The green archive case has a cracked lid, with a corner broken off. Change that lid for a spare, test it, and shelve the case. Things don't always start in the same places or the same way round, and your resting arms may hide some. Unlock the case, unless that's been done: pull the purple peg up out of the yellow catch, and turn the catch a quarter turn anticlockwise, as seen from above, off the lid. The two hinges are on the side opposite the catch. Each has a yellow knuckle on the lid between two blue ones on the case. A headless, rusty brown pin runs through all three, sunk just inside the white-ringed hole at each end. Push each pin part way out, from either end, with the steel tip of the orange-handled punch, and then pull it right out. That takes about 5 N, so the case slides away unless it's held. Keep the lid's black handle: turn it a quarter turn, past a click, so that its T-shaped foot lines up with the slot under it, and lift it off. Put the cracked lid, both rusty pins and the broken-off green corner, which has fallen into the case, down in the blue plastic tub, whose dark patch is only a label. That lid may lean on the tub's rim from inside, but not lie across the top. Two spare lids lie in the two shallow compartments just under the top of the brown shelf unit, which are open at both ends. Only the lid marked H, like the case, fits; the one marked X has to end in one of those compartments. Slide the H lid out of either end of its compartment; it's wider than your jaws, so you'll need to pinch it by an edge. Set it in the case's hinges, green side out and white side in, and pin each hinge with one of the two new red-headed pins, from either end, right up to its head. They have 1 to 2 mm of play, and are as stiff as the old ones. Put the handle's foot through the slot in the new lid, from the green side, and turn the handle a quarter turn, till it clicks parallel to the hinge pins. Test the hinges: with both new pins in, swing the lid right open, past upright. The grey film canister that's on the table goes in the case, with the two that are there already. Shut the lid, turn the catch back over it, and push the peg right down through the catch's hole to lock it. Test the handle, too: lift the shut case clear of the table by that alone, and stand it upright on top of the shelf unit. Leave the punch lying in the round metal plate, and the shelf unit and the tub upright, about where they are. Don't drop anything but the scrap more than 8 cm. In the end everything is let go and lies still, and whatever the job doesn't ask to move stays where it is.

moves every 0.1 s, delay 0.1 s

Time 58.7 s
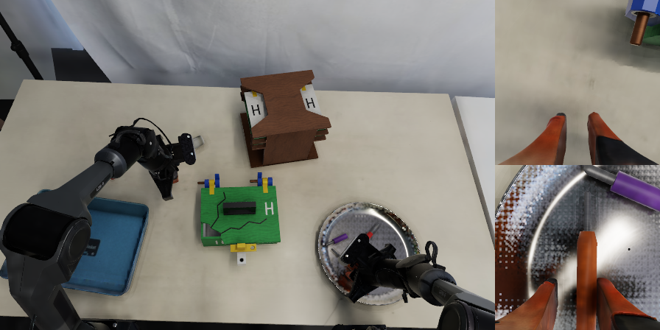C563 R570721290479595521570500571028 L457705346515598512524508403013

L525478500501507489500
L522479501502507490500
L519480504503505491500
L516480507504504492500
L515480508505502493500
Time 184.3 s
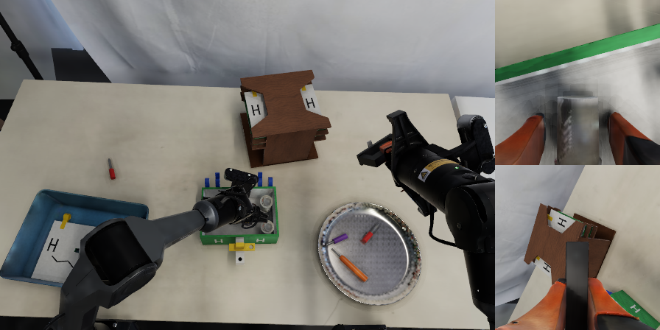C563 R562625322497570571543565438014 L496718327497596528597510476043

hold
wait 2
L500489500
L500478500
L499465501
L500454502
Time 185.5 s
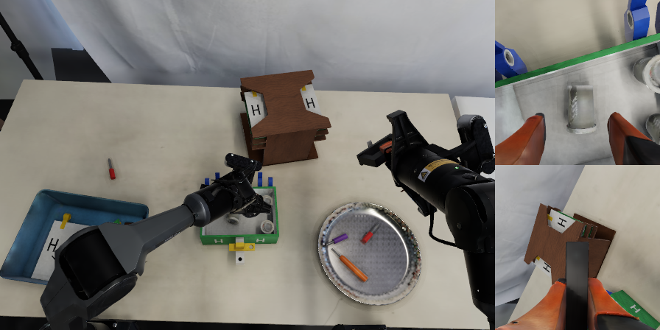C563 R562625322497570571543565438014 L497699328499596529596510472043

L491474529516518497500
L490476531518519498500
L491476530519520498500
L493477532520520499500
L495478535520520500500
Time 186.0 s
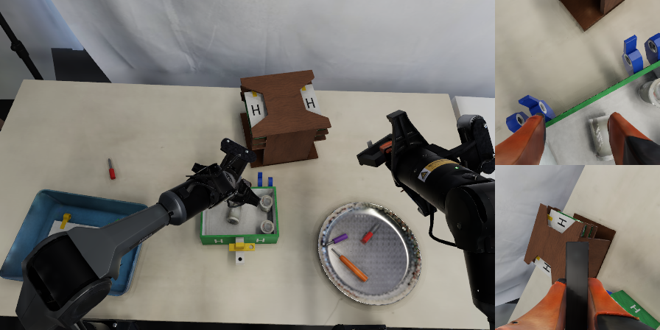C563 R562625322497570571543565438014 L494691337512589545587512451043

L499481539521519502500
L501484542521519503500
L503485542521519503484
L503490540520519504484
L503493536519519505492
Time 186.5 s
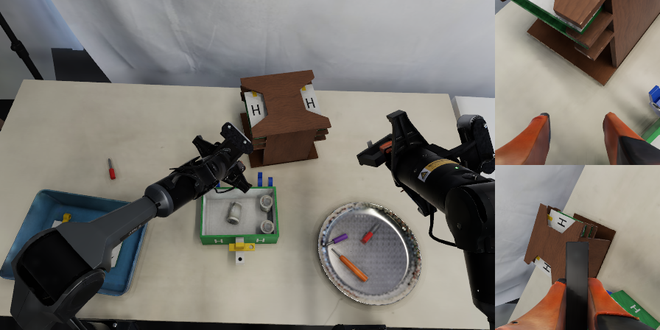C563 R562625322497570571543565438014 L495686352526575561571528435032

L503494533519519506500
L503493531519519506500
L503492529519519506500
L502491527520519506500
L501491526520518506500
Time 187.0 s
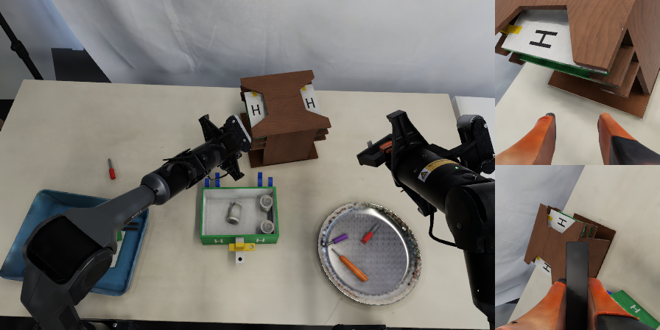C563 R562625322497570571543565438014 L497685365540560569550549429028

L500490524520517506500
L499489522520516507500
L499488520521516507500
L499487519522515506500
L499486517523516506500
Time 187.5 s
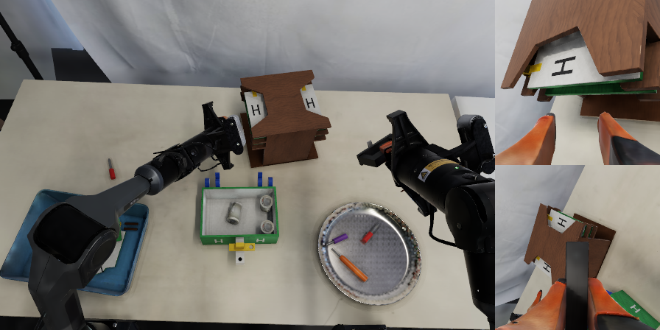C563 R562625322497570571543565438014 L497683373552545572529570435028

L499487514523516506500
L499488511522516506500
L499488508522516505500
L502491512522515505500
L504493516523515504500
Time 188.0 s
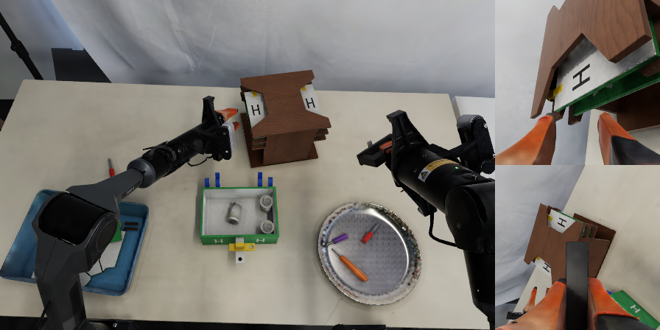C563 R562625322497570571543565438014 L497681378566529570511588454028

L505497520524514503500
L505499520523512503500
L503498515517509502500
L502499512516508501500
L500498510515507500500
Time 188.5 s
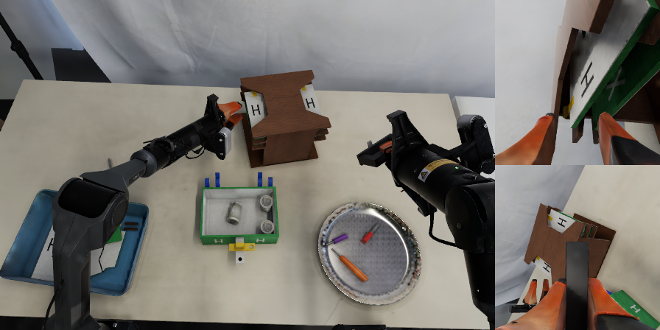C563 R562625322497570571543565438014 L499683385576514563501598478028

L500499509514507500500
L499499508512506501500
L498499507512505501500
L498500506512505500500
L498501506512505500500
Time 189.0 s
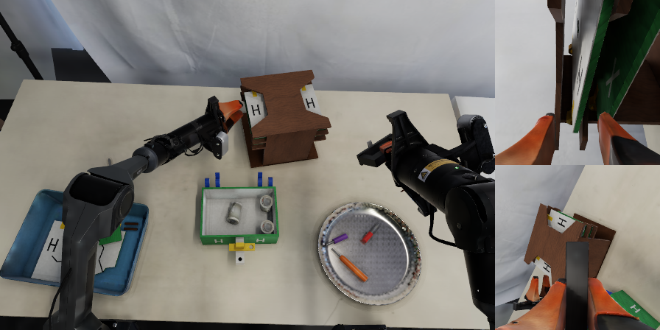C563 R562625322497570571543565438014 L500685387581504558499600494028

L498500505510504500500
L498497503506503500500
L498495502504502500500
L498493502
L498494502
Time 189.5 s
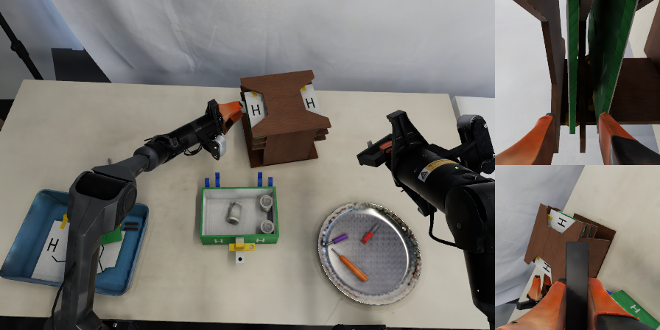C563 R562625322497570571543565438014 L500686388584500555499600502028

L498495502
L498496501
L499498501
hold
hold
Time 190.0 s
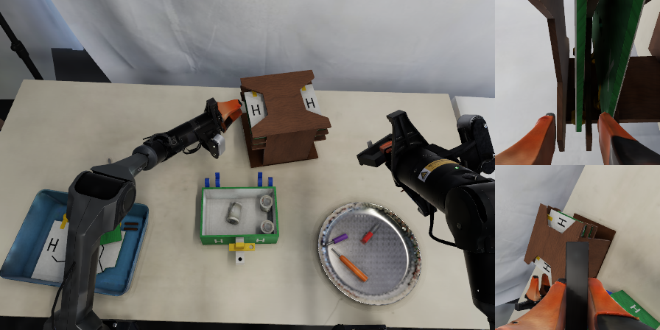C563 R562625322497570571543565438014 L500685389584498554499600504028

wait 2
L502500501
L505500502
L507500502
L509500502
L509501503
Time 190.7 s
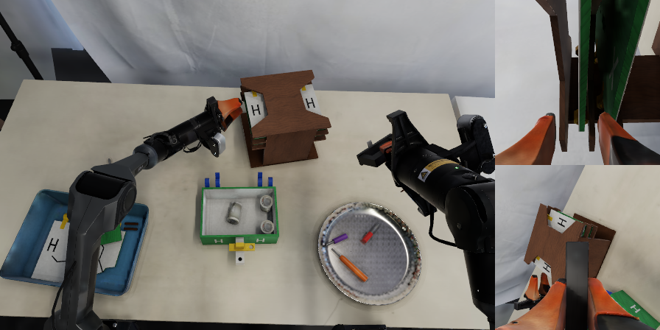C563 R562625322497570571543565438014 L500684390584497554500600505028

L510502503
L510503503
L510503503
L510502503
L511502503
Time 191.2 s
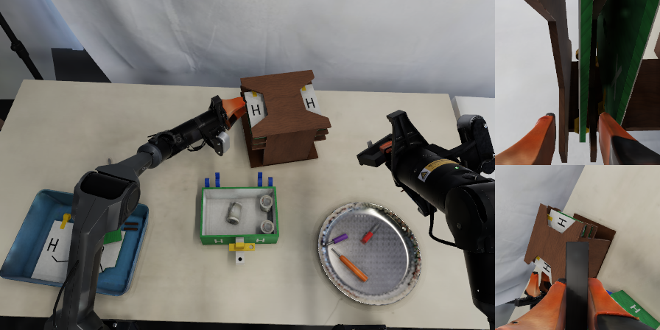C563 R562625322497570571543565438014 L503685390584497554500600505028

L511502504
L511502504
L509502504498498499500
L508502504498498499500
L508501504
